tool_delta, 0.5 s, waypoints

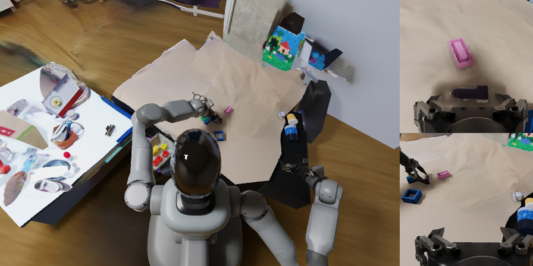R 491 1096 452, -23 60 77, 96 -1 29, 97. L 150 1286 817, 50 82 28, 50 -1 -87, 93. Camera 1301, 2 88 48, 100 -2 0

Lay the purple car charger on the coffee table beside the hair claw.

L501500507501500500449
